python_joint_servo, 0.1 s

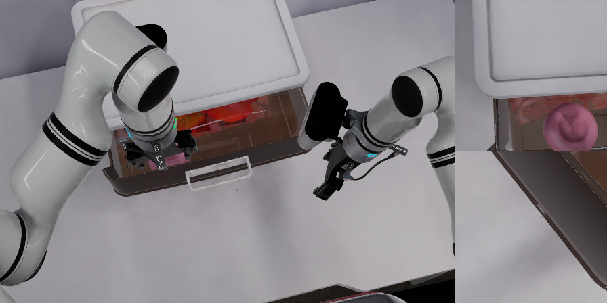R joints 40 118 -73 -73 24 101 -46, 361 -167 147, 6 20 -98, 85 -52 -6, 63. L joints -79 -95 105 70 -59 -108 -54, 393 94 308, 12 0 -99, 1 -100 0, 62. Camera 95 69 1068, 35 -8 -93, -23 -97 0
right.servo_j([0.700, 2.059, -1.271, -1.277, 0.426, 1.766, -0.801])
right.gripper.move(0.063)
left.servo_j([-1.379, -1.658, 1.840, 1.217, -1.030, -1.893, -0.940])
left.gripper.move(0.062)

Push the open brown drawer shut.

left.servo_j([-1.335, -1.644, 1.840, 1.394, -1.017, -1.933, -1.040])
left.gripper.move(0.063)
